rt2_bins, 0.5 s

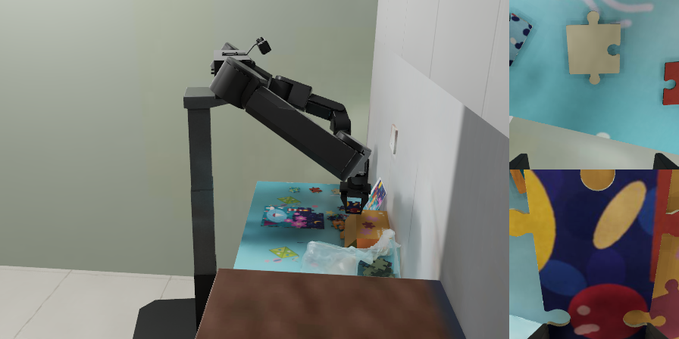R 511 -113 104, 0 2 -100, 96 -27 0, 44. L 562 320 124, 0 -1 -100, -99 -11 0, 59. Base. Camera 56 -1615 811, 7 94 -34, 100 -8 0

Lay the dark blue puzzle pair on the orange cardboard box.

0 146 114 124 128 128 131 151 128 128 128 128 128 128 101 128 128 128
